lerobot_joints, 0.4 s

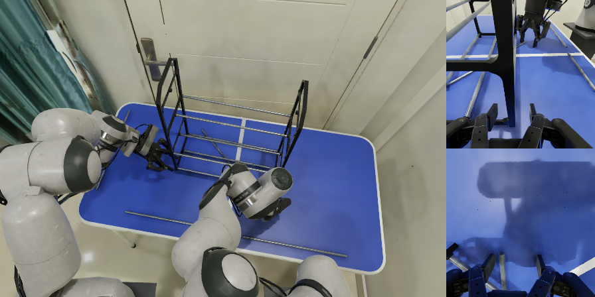R joints -76 -53 110 -150 102 133 93, 399 -165 9, 17 14 -98, -61 79 0, 67. L joints 6 34 -2 -116 -56 112 146, 512 157 66, -20 -80 -57, -97 22 2, 53. Camera -4 -36 1130, 49 0 -87, 3 -100 2
{"right_j1.pos": -75.6, "right_j2.pos": -53.0, "right_j3.pos": 110.0, "right_j4.pos": -150.0, "right_j5.pos": 102.3, "right_j6.pos": 133.2, "right_j7.pos": 93.3, "right_grip.pos": 76, "left_j1.pos": 6.3, "left_j2.pos": 33.8, "left_j3.pos": -2.0, "left_j4.pos": -115.6, "left_j5.pos": -55.5, "left_j6.pos": 112.1, "left_j7.pos": 145.9, "left_grip.pos": 60}

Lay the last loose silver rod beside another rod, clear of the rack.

{"right_j1.pos": -76.9, "right_j2.pos": -53.9, "right_j3.pos": 111.2, "right_j4.pos": -148.8, "right_j5.pos": 103.3, "right_j6.pos": 133.1, "right_j7.pos": 92.8, "right_grip.pos": 75, "left_j1.pos": 6.7, "left_j2.pos": 33.1, "left_j3.pos": -2.8, "left_j4.pos": -117.1, "left_j5.pos": -57.7, "left_j6.pos": 114.1, "left_j7.pos": 147.0, "left_grip.pos": 60}
